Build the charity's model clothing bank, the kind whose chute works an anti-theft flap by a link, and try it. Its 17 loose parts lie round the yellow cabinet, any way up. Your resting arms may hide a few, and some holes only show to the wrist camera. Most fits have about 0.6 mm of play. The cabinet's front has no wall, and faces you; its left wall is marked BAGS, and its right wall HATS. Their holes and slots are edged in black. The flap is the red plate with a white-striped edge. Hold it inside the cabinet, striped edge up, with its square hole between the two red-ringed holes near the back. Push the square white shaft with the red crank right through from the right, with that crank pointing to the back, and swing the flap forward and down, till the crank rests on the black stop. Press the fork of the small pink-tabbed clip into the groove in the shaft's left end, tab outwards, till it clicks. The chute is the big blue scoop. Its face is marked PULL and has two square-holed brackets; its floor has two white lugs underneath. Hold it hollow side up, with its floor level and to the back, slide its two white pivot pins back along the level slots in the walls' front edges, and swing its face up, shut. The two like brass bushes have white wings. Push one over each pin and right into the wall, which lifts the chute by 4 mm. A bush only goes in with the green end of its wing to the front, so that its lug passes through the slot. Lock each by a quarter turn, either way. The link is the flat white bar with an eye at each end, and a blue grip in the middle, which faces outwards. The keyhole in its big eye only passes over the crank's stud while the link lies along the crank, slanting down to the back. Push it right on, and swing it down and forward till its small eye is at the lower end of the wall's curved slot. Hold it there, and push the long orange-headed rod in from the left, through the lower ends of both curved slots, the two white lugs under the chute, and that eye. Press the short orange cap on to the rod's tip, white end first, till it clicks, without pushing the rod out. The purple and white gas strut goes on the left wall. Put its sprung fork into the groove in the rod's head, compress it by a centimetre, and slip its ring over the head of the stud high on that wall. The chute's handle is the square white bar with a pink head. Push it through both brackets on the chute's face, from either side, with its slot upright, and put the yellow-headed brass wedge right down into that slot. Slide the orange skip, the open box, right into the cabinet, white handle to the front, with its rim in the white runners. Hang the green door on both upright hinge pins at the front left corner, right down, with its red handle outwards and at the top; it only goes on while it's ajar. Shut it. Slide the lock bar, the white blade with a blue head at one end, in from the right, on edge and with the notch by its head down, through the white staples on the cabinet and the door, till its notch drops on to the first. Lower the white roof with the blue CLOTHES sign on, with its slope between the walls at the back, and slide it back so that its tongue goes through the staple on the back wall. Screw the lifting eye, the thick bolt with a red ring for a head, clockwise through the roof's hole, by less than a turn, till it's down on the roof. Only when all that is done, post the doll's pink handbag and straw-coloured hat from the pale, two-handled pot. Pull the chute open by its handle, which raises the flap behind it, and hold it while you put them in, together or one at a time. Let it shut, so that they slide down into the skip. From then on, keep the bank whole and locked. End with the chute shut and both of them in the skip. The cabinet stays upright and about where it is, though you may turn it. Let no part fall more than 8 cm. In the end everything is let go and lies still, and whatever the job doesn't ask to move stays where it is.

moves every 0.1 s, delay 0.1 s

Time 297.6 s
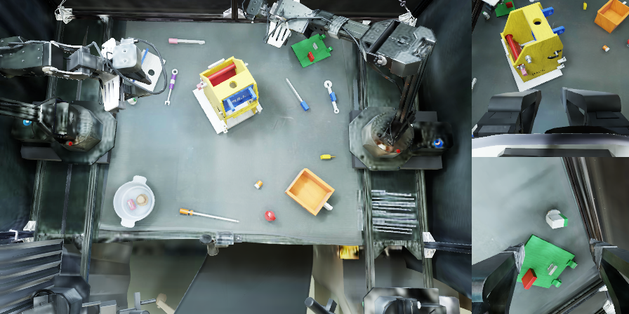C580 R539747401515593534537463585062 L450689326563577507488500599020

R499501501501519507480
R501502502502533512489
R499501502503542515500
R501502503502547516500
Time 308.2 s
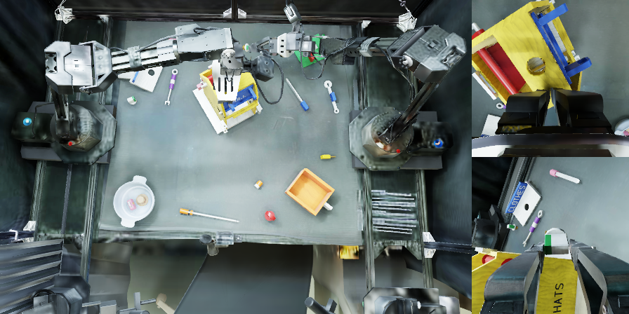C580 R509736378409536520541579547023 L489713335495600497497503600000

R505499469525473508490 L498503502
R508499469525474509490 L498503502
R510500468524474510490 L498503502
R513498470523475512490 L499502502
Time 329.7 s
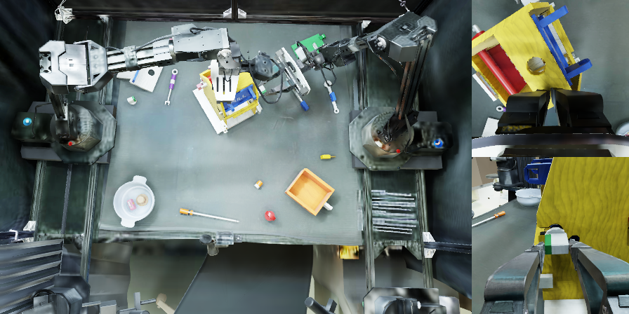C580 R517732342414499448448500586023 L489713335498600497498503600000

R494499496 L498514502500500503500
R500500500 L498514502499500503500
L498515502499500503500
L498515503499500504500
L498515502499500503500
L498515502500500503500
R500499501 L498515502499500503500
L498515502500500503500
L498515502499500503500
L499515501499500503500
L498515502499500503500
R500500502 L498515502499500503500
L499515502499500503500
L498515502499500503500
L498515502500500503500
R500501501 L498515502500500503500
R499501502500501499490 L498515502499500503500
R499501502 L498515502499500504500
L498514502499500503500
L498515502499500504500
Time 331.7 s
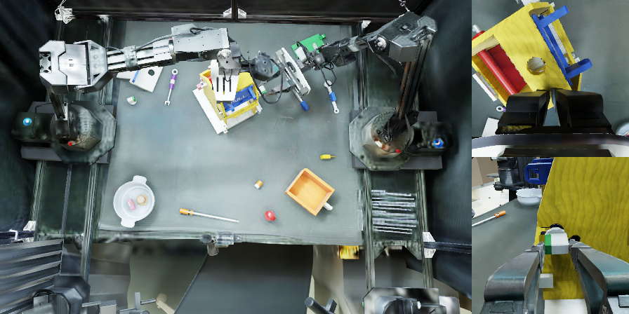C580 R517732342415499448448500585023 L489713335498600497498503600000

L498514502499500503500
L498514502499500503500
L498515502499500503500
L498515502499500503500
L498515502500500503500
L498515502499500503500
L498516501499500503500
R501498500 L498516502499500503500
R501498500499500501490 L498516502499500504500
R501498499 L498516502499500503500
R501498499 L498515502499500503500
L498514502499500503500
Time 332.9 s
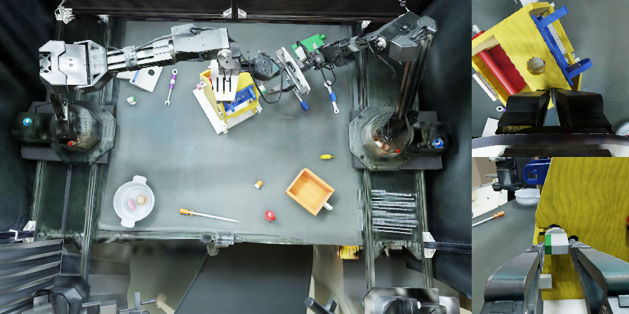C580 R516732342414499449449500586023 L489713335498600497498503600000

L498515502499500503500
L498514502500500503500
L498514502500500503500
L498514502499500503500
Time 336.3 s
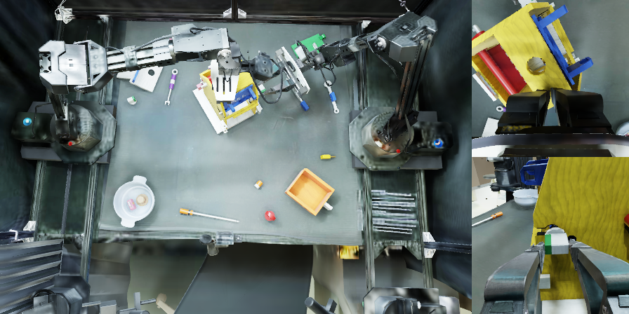C580 R516732343414499450450500586023 L489713335498600497498503600000

R500500500500500500490 L498515502499500503500
R500500500 L498515502500500503500
L498515502499500503500
L498515502499500503500
L498515502499500503500
R499500499 L498514502500500503500
L498514503500500503500
L498514502499500503500
R499500498 L498515502499500503500
R499500498 L499514501499500503500
R499500497 L498514502499500504500
R499500497 L498514502499500503500
R499499497500499500490 L498514502499500503500
R499499498 L498515502500500503500
R500499497 L498515503500500503500
R500500497 L498516502499500503500
R500500496 L498516502499500503500
R500499496 L498517502499500504500
R500500496 L498516502499500503500
R500500497 L498516501499500503500
R500499497 L498516502499500503500
R500500496 L499515502499500503500
R500500497 L499515502500500503500
R500500497 L498515502499500504500
R500500496 L498515502499500503500
R500500496 L498515502499500503500
R500500497 L498515503500500503500
R500500496 L498515502499500503500
R500499497 L498515502499500503500
R500500497 L498515502499500503500
R500500497 L498515502499500504500
R500500497 L498515502499500503500
R500500497 L498515502500500503500
R500500496 L498515502500500503500
R500499497 L498516502499500504500
R500500497 L498516502499500504500
R500500497 L499516502500500503500
R500500497 L498515502499500503500
R500500497 L498516502499500503500
R500500497 L498516502499500504500
R500500497 L498515502499500503500
R500500497 L498515501500500503500
R500500497 L498516502500500503500
R500499497500498501490 L498516501499500503500
R500501496 L498515502499500503500
R500501497 L498515502499500503500
R500501499 L498515502499500504500
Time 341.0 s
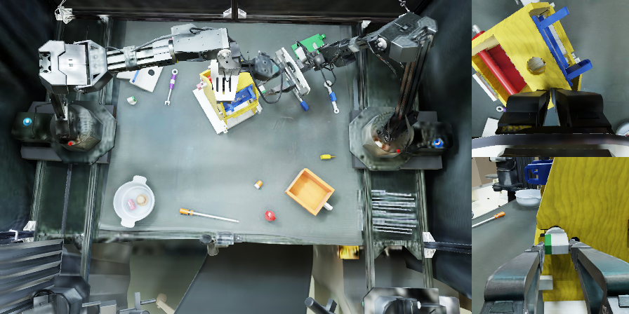C580 R516732341414499449448500586023 L489713335498600497498503600000

R501501500 L498515502499500504500
L498515502499500504500
L498516503499500504500
R501501499500499500490 L498516502499500503500
L498516502499500503500
L498517502499500504500
R501501498 L498516502500500503500
R501500498 L498517503500500503500
R502501498 L498516502499500504500
R501501498 L498516502499500504500
L498515502499500504500
L498516502499500504500
L498516502499500504500
R501500498 L498517502499500504500
L498516502499500503500
L498517502499500504500
R501501498 L498517502499500504500
L498518502499500504500
R500501498 L498517502499500504500
R498500498 L498517501499500503500
R497501496 L498517502499500503500
R496500496 L498518502499500504500
R495501495 L498517502499500504500
R494501494 L498516502499500504500
R493501493 L498515502499500504500
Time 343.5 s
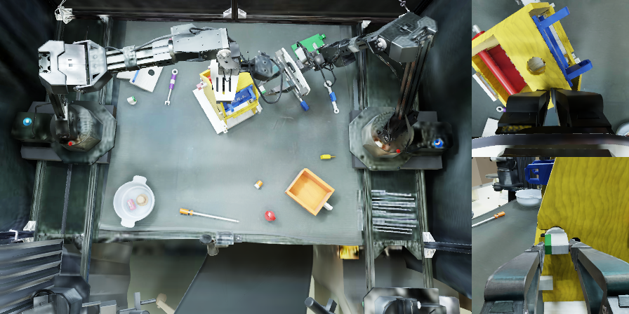C580 R516732341414499448448499586023 L489713335499600497498503600000

R492501491 L498514502499500504500
R494501493 L498515502499500504500
R496501495 L498516502499500504500
R497501495 L498517502499500504500
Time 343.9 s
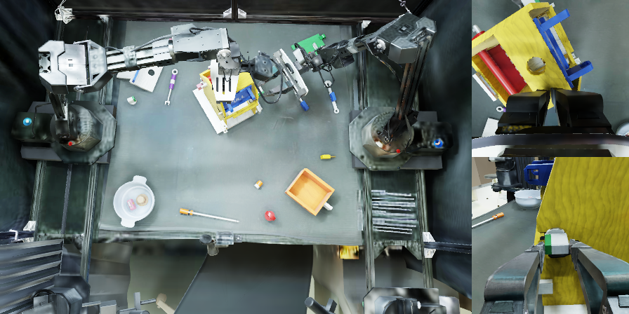C580 R515732341414499449449499586023 L489713335498600497498503600000

R497502495 L498518502499500504500
R497501496 L498518502499500504500
R497501496 L498518502499500504500
R497501495 L498519502499500504500
R497501496 L498519502499500504500
R497501495 L498520502499500504500
R497501495 L498519502500500503500
R497501496 L498519502499500504500
R497501496 L498519502499500504500
R497501495 L498518502499500504500
R497501495 L498516502499500504500
R497501496 L497516502499500504500
R497501495 L498515502499500504500
R497501496 L498513502499500504500
R497501495 L498514502499500504500
R497501496 L498515503499500504500
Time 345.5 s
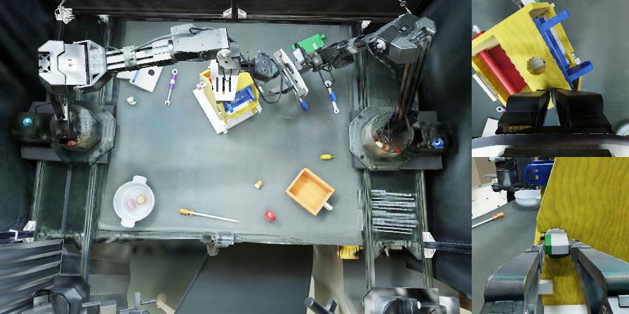C580 R515732341414499449449499586023 L489713335499600497498503600000

R497502495 L498515502499500504500
R497501495 L498517502499500504500
R497501495 L498517502499500504500
R497501496 L498518502499500504500
R497501495 L498519502499500504500
R497501496 L498519502499500504500
R498501495500499498490 L498520502499500504500
R499501496500499497490 L498520502499500504500
R499500497 L498519502499500504500
R499500496 L498518502499500504500
R499501497 L498518502499500504500
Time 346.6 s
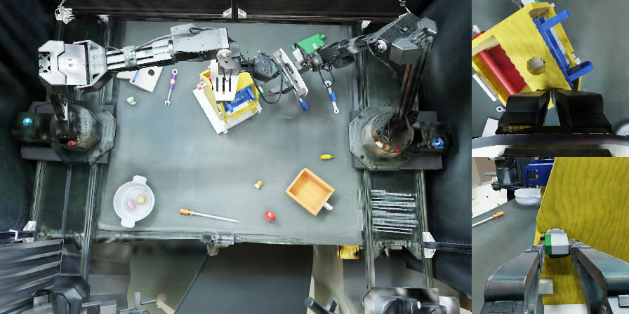C580 R515731341414500449449500586023 L489713335498600497498503600000

R499500496 L498518502499500504500
R499500496 L498517502499500504500
R499501497 L498517502499500504500
R498501497 L498516502499500504500
R499500496 L498516502499500504500
R499501497 L498515502499500504500
R499501496 L499515502499500503500
R498501497 L498515502499500504500
R499501496 L498516502499500504500
R498500497 L498516502499500504500
R499500497 L498516502499500504500
R498500496 L498517502499500504500
R499501496 L498517502499500504500
R499501496 L498518502499500504500
R499501496 L498517502499500503500
R499500496 L499518502499500504500
R498500497 L498518502499500504500
R499500497 L498517502499500504500
R499501497 L498517502499500504500
R499501496 L498517502499500504500
R499500497 L498517502499500504500
R499501497 L498517502499500504500
R498501498 L498516502499500504500
R498501499500500499490 L498517502499500504500
R498500498 L498516502499500504500
R498500498 L498516502499500504500
R498500499 L498516502499500504500
R498501498 L498516502499500504500
R499500498 L498516502499500504500
L498516502499500504500
R499501499 L498516502499500504500
L498516502499500504500
L498516502499500504500
R499501498 L498516502499500504500
L498517502499500504500
R499500498 L498517502499500504500
L498516502499500504500
L498517502499500504500
R499501498 L498517502499500504500
R499500499 L498517502499500504500
R499501498 L498517502499500504500
L498517502499500504500
R499500499 L498518502499500504500
L498517502499500504500
L498517502499500504500
L498517502499500504500
L498517502499500504500
R498501498 L498517502499500504500
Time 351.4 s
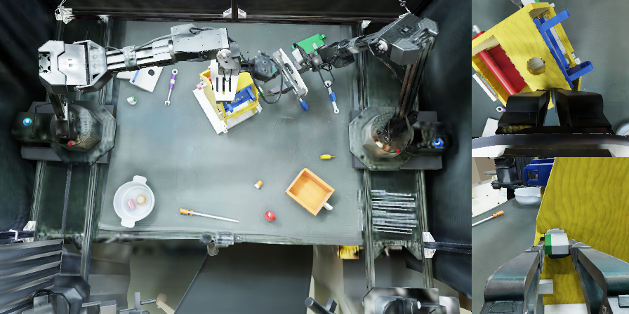C580 R514731340414501449449500586023 L489713335499600497498503600000

R497501497 L498517503499500504500
R496501497 L498518502499500504500
R496500496 L498518502499500504500
R496501496 L498517502499500504500
R496501497 L498518502499500504500
R496501496 L498517502499500504500
R496500496 L498517502499500504500
R496501496 L498518501499500504500
R496501496 L498517502499500504500
R496501496 L498518503499500504500
R496500496 L498517502499500504500
R496501496 L499517502499500503500
R495500496 L498517502499500504500
R496501496 L498516502499500504500
R496501496 L498517502499500504500
R497501497 L498516502499500504500
R497501496501501499490 L498516502499500504500
R497501496 L498516502499500504500
R497500497 L498516502499500504500
R497500497 L498517502499500504500
R496500497 L498517502499500504500
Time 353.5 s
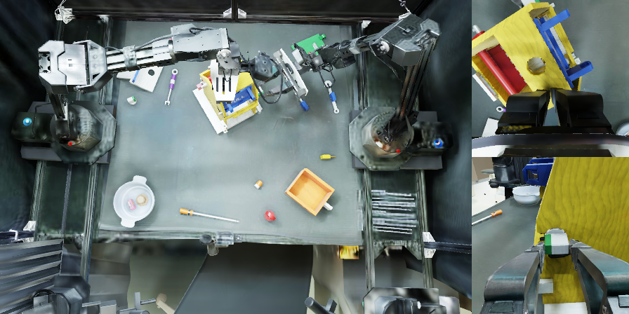C580 R515731340413502450450500587023 L489713335499600497498503600000

R496501497 L498517502499500504500
R497501497 L498517502499500504500
R497501496 L498516501499500504500
R497501497 L498517502499500504500
R496500497 L498516502499500504500
R496501497 L498516502499500504500
R497501496 L498517502499500504500
R497500496 L498517502499500504500
R497500496 L498517502499500504500
R497500497 L499517502499500504500
R497500497 L498517502499500504500
R497500496 L498518502499500504500
R497500497 L498517502499500504500
R496500497 L498517502499500504500
R496499497 L498517502499500504500
R497500497 L498518502499500504500
R497500496 L498517502499500504500
R497500497 L498518502499500504500
R497500496 L498518502499500504500
R497500497 L498517503499500504500
R495500496 L498517502499500504500
R495500496 L498517502499500504500
R494500494 L498518502499500504500
R493500494 L498517502499500504500
R493500493 L498517502499500504500
R500500500 L498517502499500504500
R500500500 L498517502499500504500
R500500501 L498517502499500504500
L498517502499500504500
R500500501509500505490 L498517502499500504500
R500500501518500510490 L499516502499500503500
R499499501523500514490 L498517502499500504500
R499499502523501514490 L498516501499500504500
R499500501523501514490 L498516502499500504500
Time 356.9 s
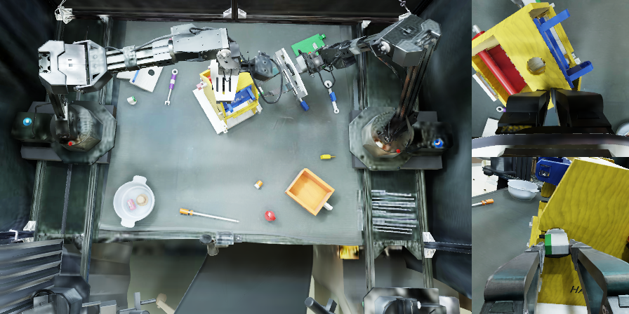C580 R515731341413502450451476584023 L489713335499600497498503600000

R499500502523501514490 L498516502499500504500
R499499502522501514490 L499516502499500504500
R499499502522501514490 L498516502499500504500
R499500502522501514490 L498517502499500504500
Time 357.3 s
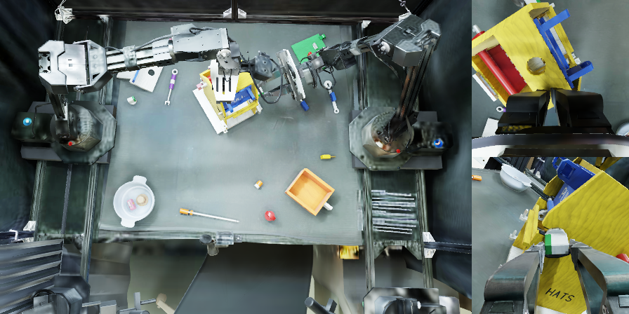C580 R515731340413502451459443571023 L489713335499600497498503600000

R499499502522501514490 L498517502499500504500
R499499503522501514490 L498517502499500504500
R499499502522500514490 L498518502499500504500
R499499502521500514490 L498518502499500504500
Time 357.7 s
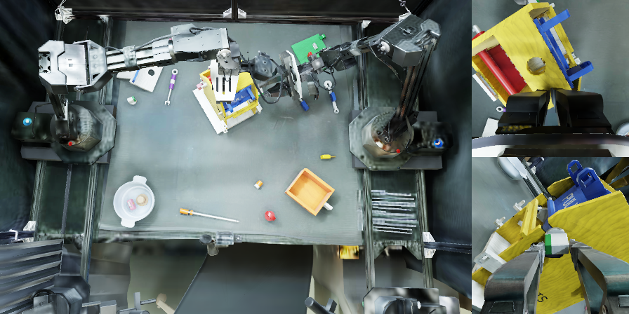C580 R515731340413502451470418550023 L489713335499600497498503600000

R499498503521501515490 L498519501499500504500
R499498502521501515490 L498518502499500504500
R499499502522501514490 L498518502499500504500
R499498502521501514490 L498518502499500504500
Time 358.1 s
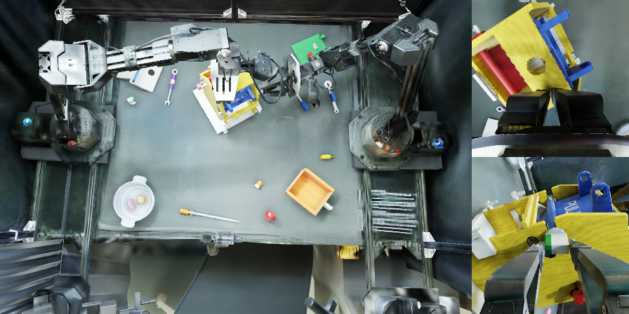C580 R515731340413502451486404523023 L489713335499600497498503600000

R499497502522501515490 L498519502499500504500
R499498502513500510490 L498518502499500504500
R499498502504501505490 L498518502499500504500
R499498502 L498518503499500504500
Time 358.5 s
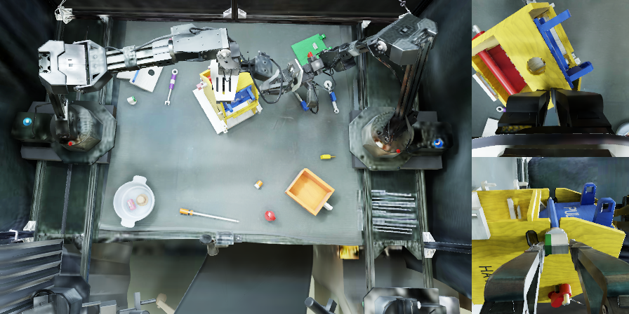C580 R515731340413501452499400500023 L489713335499600497498503600000

R499498503 L498518502500500503500
R499498503 L498518502499500504500
R499498502 L498517502499500504500
R499498502 L498516502499500504500
R499498502 L498516502499500504500
R499498502 L498515502499500504500
R499498503 L498516502499500504500
R500498502499500501520 L498516502499500504500
R500497501499501501520 L498516502499500504500
R500498501499501501516 L498516502499500504500
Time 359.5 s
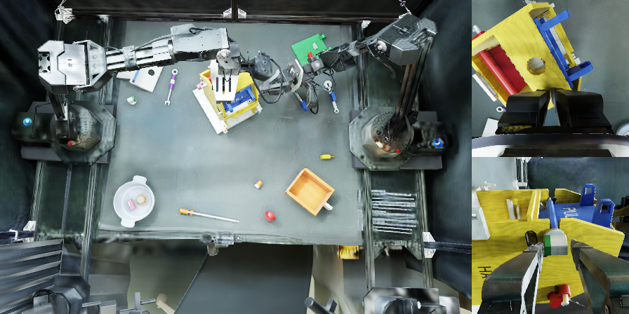C580 R515731340413501451500400500032 L489713335499600497498503600000

R500499506 L498517502499500504500
R501499508 L498517502499500504500
R501499508 L498517502499500504500
R501500508 L498517502499500504500
R500500508 L498519502499500504500
R501499509 L498519502499500504500
R501500508 L498519502499500504500
R501500508 L498518502499500504500
R501500507 L498518502499500504500
R501500508 L498519502499500504500
R501500508 L498518502499500504500
R501500508 L498519502499500504500
R501500508 L498518502499500504500
R501500508 L498518502499500504500
R501500508 L498517502499500504500
R501500508 L498517502499500504500
R501500508 L498517502499500504500
R501500508 L498518502499500504500
R501500507 L498517502499500504500
R501500508 L498517502499500504500
R501501508 L498516502499500504500
R501500508 L498517502499500504500
R501500508 L498516502499500504500
R501500508 L498516502499500504500
R501500508 L498515502499500504500
R501500508 L498516502499500504500
R508500512 L498517502499500504500
R515500517 L498516502499500504500
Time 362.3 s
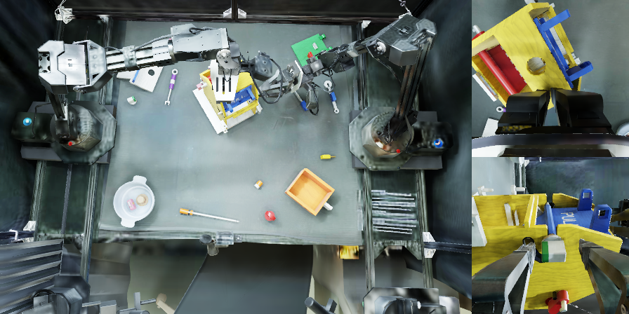C580 R514731338414500450500400500041 L489713335499600497498503600000

R518500519 L498516502499500504500
R514500518500504500500 L498517502499500504500
R512500515500503500500 L498517502499500504500
R511500513 L498517502499500504500
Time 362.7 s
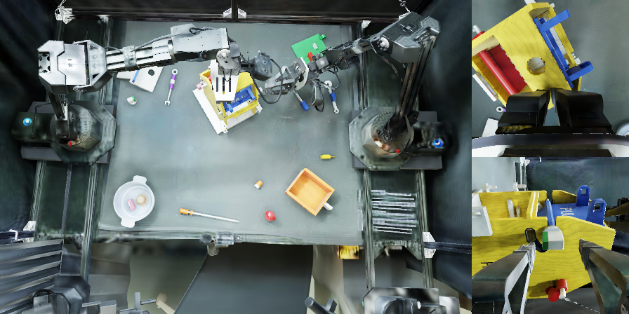C580 R519731341414500449500400500041 L489713335499600497498503600000

R511500515500503501500 L499518502499500504500
R511500515499504500500 L498518502499500504500
R510501514500504500500 L498518502499500504500
R510501514500504500500 L498518502499500504500
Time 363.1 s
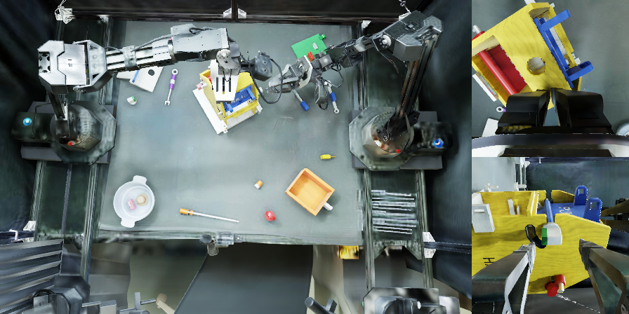C580 R521730342414500449500400500041 L489713335499600497498503600000

R510500514500503500500 L498518502499500504500
R508500512499503500500 L498518502499500504500
R505499511499503500500 L498519502499500504500
R503500510499504500500 L498518502499500504500
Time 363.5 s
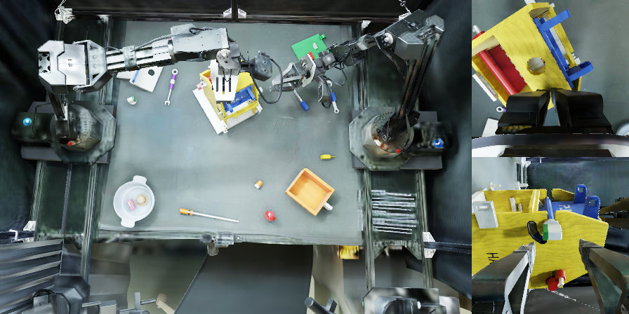C580 R524731343414500449500400500041 L489713335499600497498503600000

R502500510500504500500 L498518502499500504500
R502500510500504500500 L498518502499500504500
R503501510499504500500 L498518502499500504500
R503501510500504500500 L498518502499500504500
R503501510499504500500 L498517502499500504500
R502500509499503500500 L498517502499500504500
R502501511500504500500 L498517502499500504500
R502501510500503500500 L498516502499500504500
R502501510500503500500 L498516502499500504500
R502501510499504500500 L498516502499500504500
R503500510499504500500 L498517502499500504500
R502500510500504500500 L498516502499500504500
R502501510500503500500 L498516502499500504500
R502501511500504500500 L498516502499500504500
R503501511499504500500 L498517502499500504500
R503501510499504500500 L498516502499500504500
R502501510500503500500 L498516502499500504500
R502501510499504500500 L498516502499500504500
R502501511500504500500 L498517502499500504500
R502501511500504500500 L498516502499500504500
R503501510499503500500 L498516502499500504500
R502501510499504500500 L498516502499500504500
R503501510499504500500 L500504501499500503500
R502501511500504500500 L500480501500500501500
R502501511500504500500 L500469500500500499500
R503501511499504500500 L498472500
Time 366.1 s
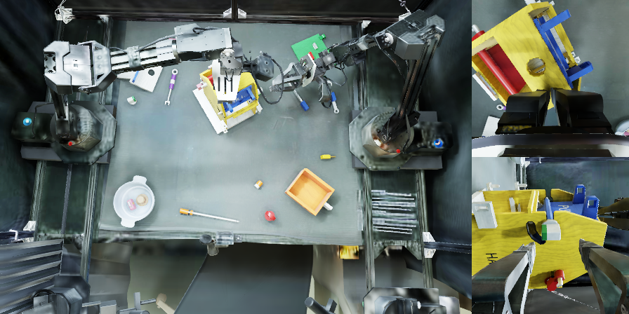C580 R524730343414500449501400500041 L489712335496600497498503600000

R502501510499504500500 L498480500
R503501510499503500500 L498486500
R502501510500504500500 L498488500
R503501511499504500500 L498489500
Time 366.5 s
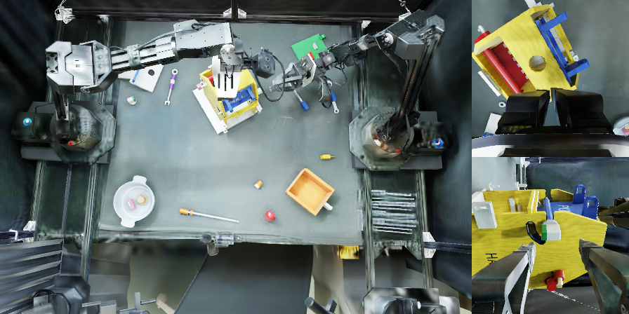C580 R524730343414500449501400500041 L489709335496600497498503600000

R502501511500504500500 L498490500
R502501511500504500500 L498490499
R502501510500504500500 L498490500
R503501511500504500500 L498489500
R502501510500504500500 L498490500
R502501510500504500500 L498490500
R502502510500503500500 L498490500
R502502510500503500500 L498489500
R503502510499504499500 L499489500
R502501510500504500500 L498489500
R502501510500504500500 L498489500
R502501510500504500500 L498490500
R502502510499503500500 L498490499
R502501510499503500500 L498490500
R503502509499503499500 L498490500
R503502510499504499500 L498490500
R503502510499504499500 L498489500
R502501511500504500500 L498490499
R502501511499504500500 L498490500
R502501511499504500500 L498489500
R502501511499504500500 L498490500
R503503494505497496522 L489487501501497499539
R503504477510490491522 L480484503501494500539
R501505461520484484512 L459482506502491499529
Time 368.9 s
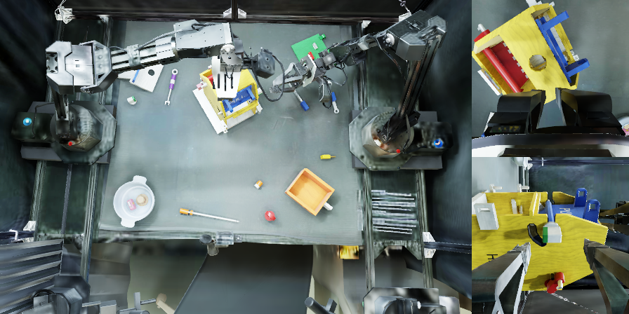C580 R524731341416504446498400496056 L488709335495600497497503600020

R499506453527481480500 L443480509502489498509
R490497454530486480500 L435486512502488496500
R480488460531491483500 L433496511502488497500
R470475467523499490500 L434506510502489497500
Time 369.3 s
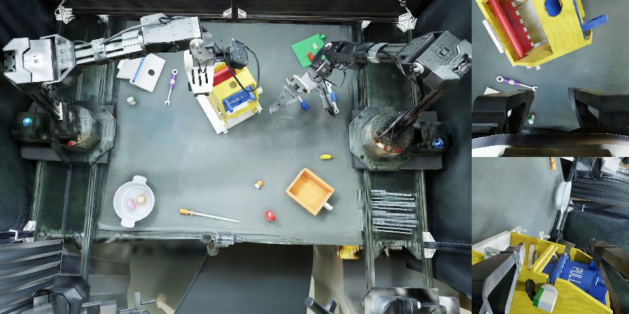C580 R523731322435540436479409464062 L471707337495600498485501599038

R461464475516506497500 L435514509502490498500
R458457479507511502500 L436520509502490498500
R457454478500513504500 L438524508502490498500
R458451476494513505500 L441529508501491499500
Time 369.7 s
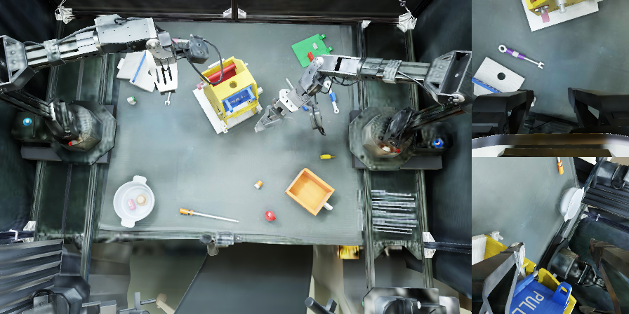C580 R512721309436555446471418450062 L449713340496600499474499596038

R458450474490514506500 L443533508501491498500
R458450472485515506500 L446538507501491499500
R458450471482516505500 L449541506502492499500
R455455471479518503500 L453545505502492499500
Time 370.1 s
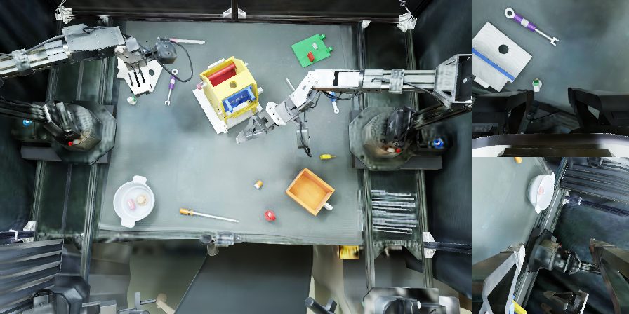C580 R500705296427545449469411466062 L430725343497600500463499593038

R452460471477520501500 L455548505502492499500
R447476475478524498500 L465543504501492500500
R441489480478528496500 L473538503500493500500
R445516498489529493500 L485522501500497500500
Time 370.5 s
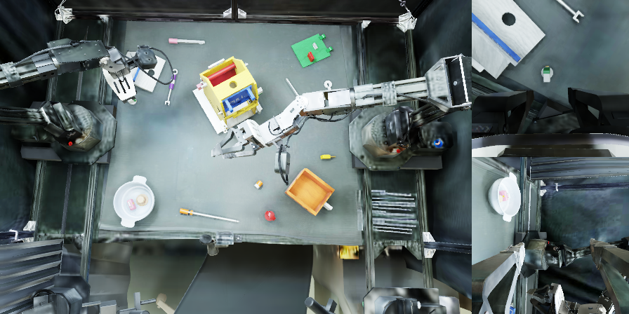C580 R484694284416534457464407496062 L416740345498600502454498589038

R452536514500529491500 L492510500
R462548533510527490500 L496504499
R471549541516524490500 L496502499
R480548548522520490500 L497501499
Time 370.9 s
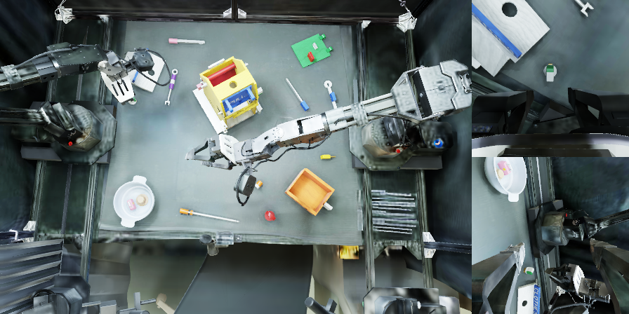C580 R471708286412544484455411506062 L414744345498600502453498588038

R487548551524517489500 L497501499
R492538547521514490500 L497501499
R495528541518511492500 L497501499
R495514528510507496500 L497501499
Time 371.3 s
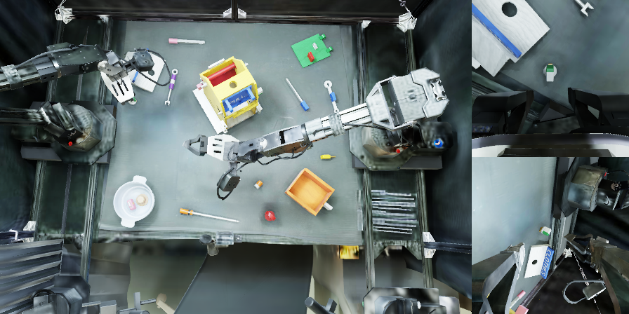C580 R468726300418556513443419490062 L414744345498600502453498588038

R494502518504504499500 L497501499
R493496513501503501500 L497501500
R494496513501504501500 L497501500
R494495512501504501500 L497501499
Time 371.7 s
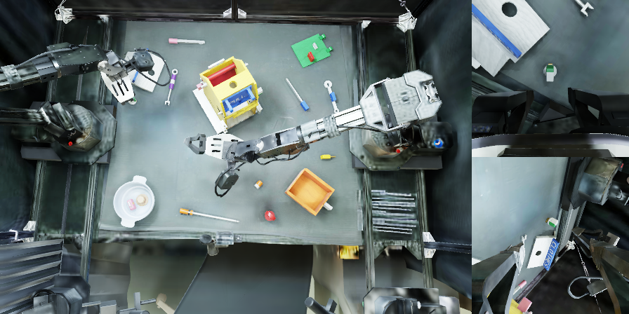C580 R468729303420558518440421487062 L414744345498600502453498588038

R494495512500503501500 L497501499
R494495511 L497501499
R493495510500502502500 L496501499
R493495511500503502500 L497501499
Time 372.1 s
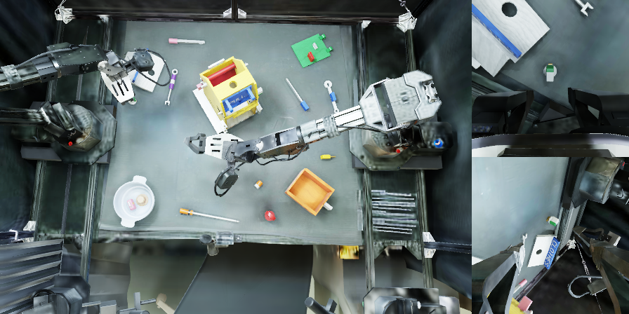C580 R468729303421558519439422487062 L414744345498600502453498588038

R494495511500503502500 L497501499
R495496512500503501500 L497501499
R495496511500503501500 L497501500
R494496512500503501500 L497501499
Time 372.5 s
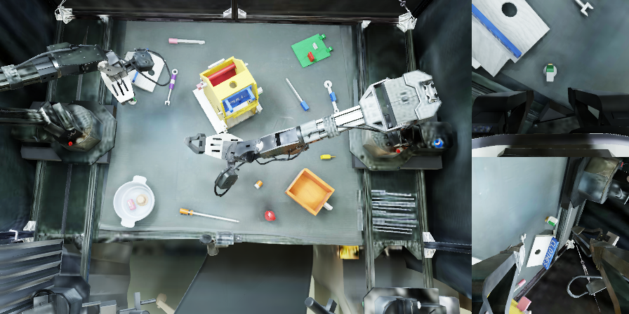C580 R468729303420558519440421486062 L414744345498600502453498588038

R494495511500503501500 L498501499
R495495512500503501500 L497501499
R494494510500503502500 L497501499
R494494511500503502500 L496501499
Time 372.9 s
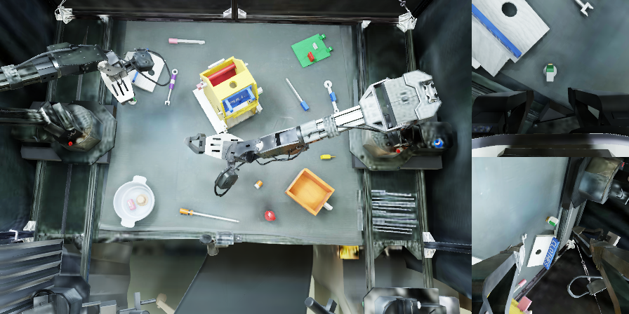C580 R468729303421558519440422486062 L414744345498600502453498588038

R494494510499503502500 L497501499
R494495510499503502500 L497501499
R495496511499503501500 L497501500
R494496511500503501500 L497501499
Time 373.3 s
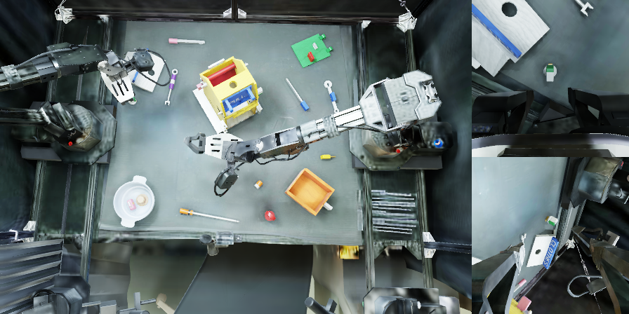C580 R468729303420558519440421487062 L414744345498600502453498588038

R494495512500503501500 L497501499
R494495511500503501500 L497501499
R494494511500503502500 L497501499
R494494512500503502500 L497501499
